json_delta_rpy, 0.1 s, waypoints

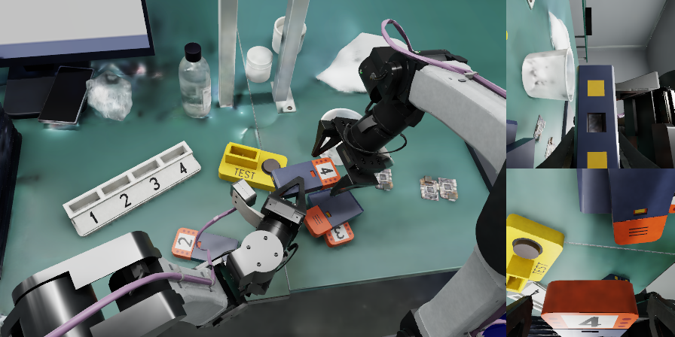R 312 -234 129, -5 44 -90, -99 -16 -2, 78. L 289 -174 124, 81 -58 -1, 0 -2 100, 18. Camera -1 -1 707, 49 -15 -86, -16 -98 8

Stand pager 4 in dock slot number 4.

{"right": {"position": {"x": -0.8, "y": 1.4, "z": -0.3}, "rotation": {"roll": 1.0, "pitch": -0.1, "yaw": -0.6}}, "left": {"rotation": {"roll": 0.0, "pitch": 0.3, "yaw": -0.8}, "grip": 0.00}}
